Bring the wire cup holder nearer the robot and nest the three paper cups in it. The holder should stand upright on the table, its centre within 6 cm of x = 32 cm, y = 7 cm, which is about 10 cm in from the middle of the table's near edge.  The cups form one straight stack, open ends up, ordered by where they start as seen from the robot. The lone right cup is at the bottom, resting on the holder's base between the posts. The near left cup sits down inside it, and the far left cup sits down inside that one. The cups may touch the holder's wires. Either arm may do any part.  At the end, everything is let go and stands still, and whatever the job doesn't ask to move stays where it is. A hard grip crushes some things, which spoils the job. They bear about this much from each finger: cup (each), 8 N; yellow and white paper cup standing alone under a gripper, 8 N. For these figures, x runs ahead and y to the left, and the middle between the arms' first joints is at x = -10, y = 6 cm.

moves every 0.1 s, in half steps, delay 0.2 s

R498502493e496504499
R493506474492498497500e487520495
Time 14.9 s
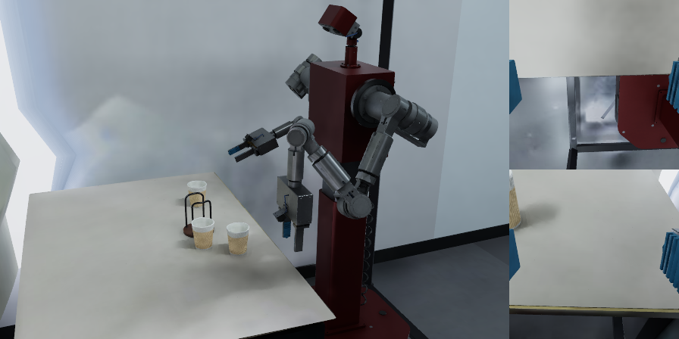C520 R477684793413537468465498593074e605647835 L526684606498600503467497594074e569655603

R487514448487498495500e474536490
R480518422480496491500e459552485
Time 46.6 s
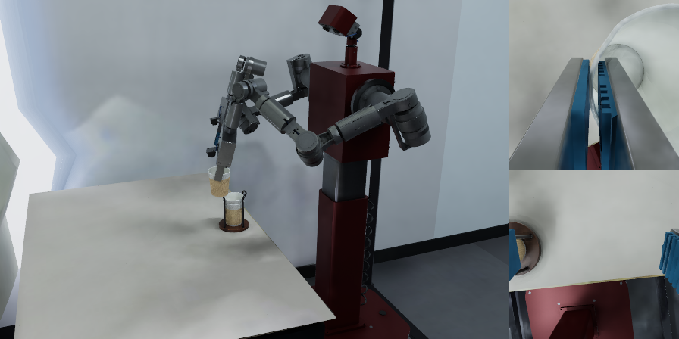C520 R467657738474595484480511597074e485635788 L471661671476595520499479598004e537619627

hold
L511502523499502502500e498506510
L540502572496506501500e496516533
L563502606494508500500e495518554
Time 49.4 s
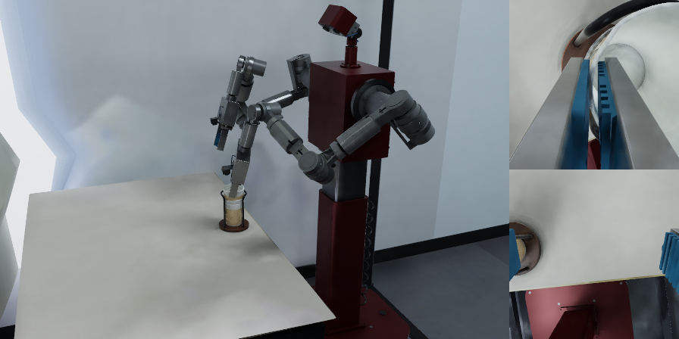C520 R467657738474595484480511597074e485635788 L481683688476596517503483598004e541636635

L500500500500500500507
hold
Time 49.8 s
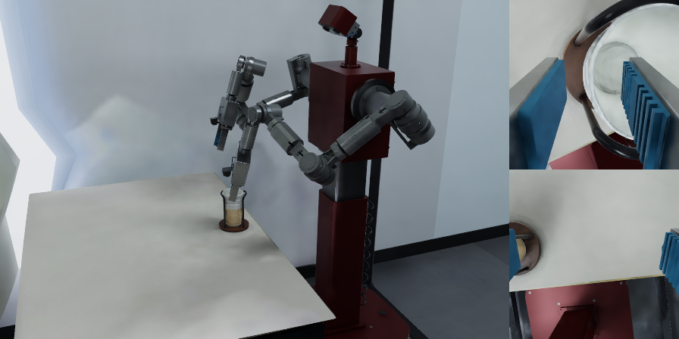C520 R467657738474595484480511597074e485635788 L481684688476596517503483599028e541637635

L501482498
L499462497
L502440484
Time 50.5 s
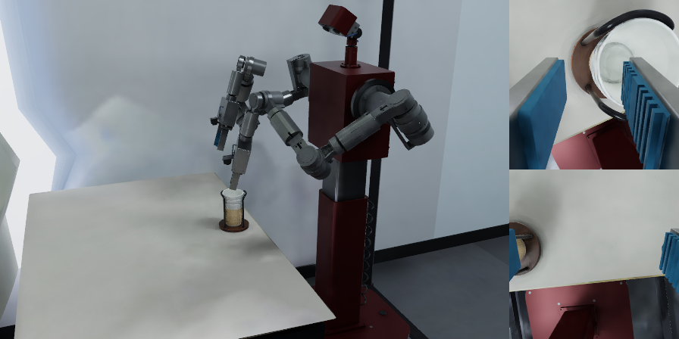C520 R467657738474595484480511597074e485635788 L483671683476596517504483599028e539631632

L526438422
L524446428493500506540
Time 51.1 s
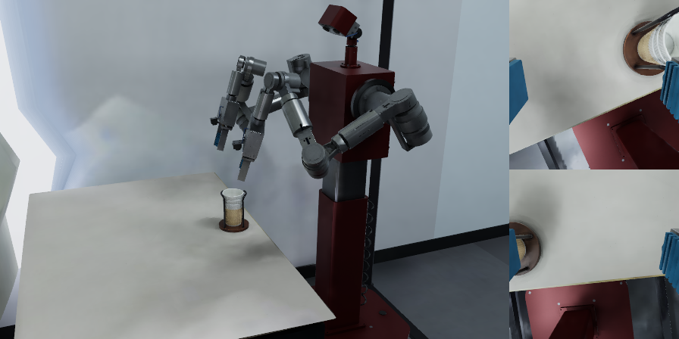C520 R467657738474595484480511597074e485635788 L490653662472595511504489599070e541625618

hold
hold
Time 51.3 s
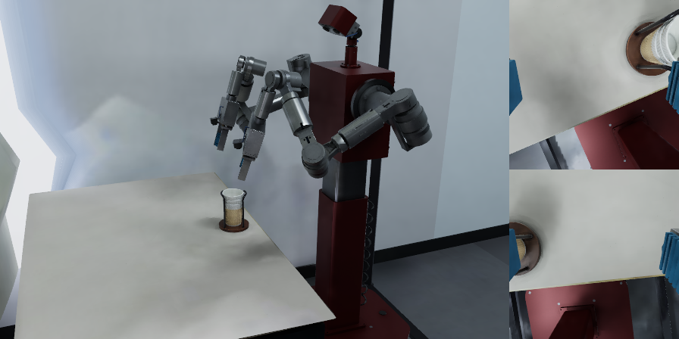C520 R467657738474595484480511597074e485635788 L490653661471595511503490599074e541624618

hold
hold
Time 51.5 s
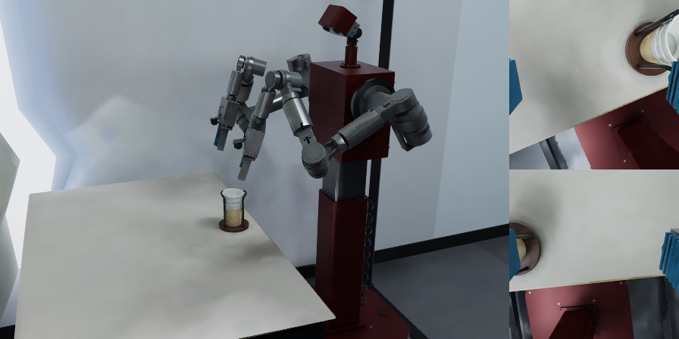C520 R467657738474595484480511597074e485635788 L490653661471595511503490599074e541624618

hold
hold
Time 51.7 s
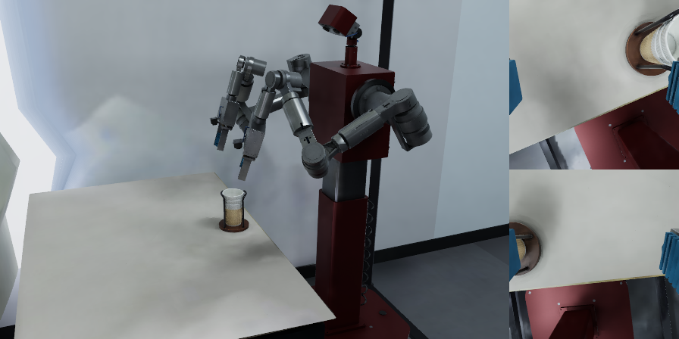C520 R467657738474595484480511597074e485635788 L490653661471595511503490599074e541624618

hold
hold
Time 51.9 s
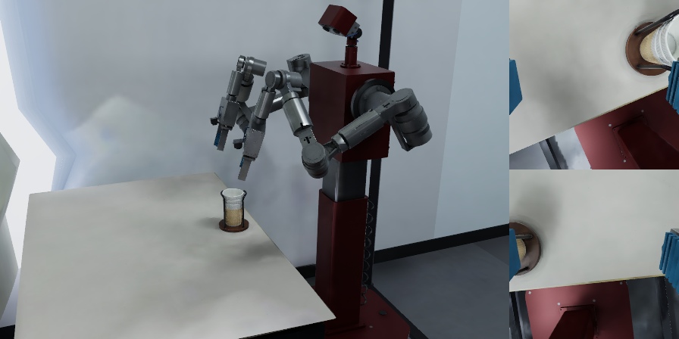C520 R467657738474595484480511597074e485635788 L490653661471595511503490599074e541624618

hold
hold
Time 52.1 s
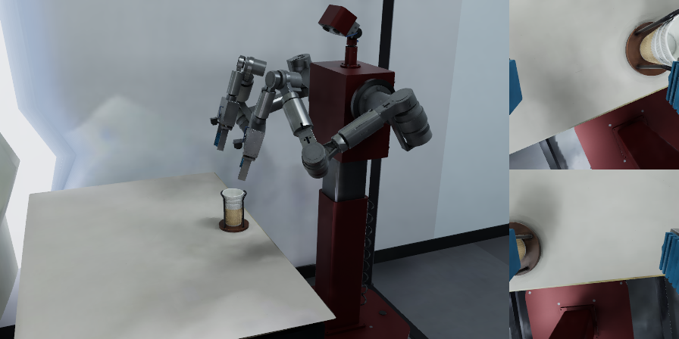C520 R467657738474595484480511597074e485635788 L490653661471595511503490599074e541624618

hold
hold
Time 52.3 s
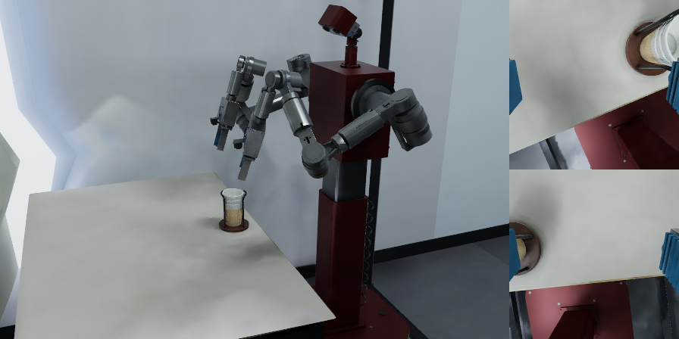C520 R467657738474595484480511597074e485635788 L490653661471595511503490599074e541624618

hold
hold
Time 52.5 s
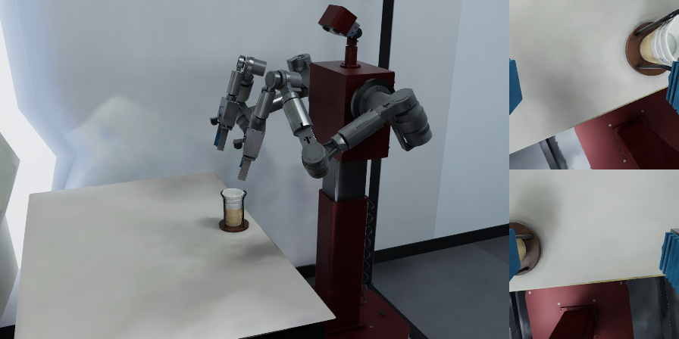C520 R467657738474595484480511597074e485635788 L490653661471595511503490599074e541624618

done
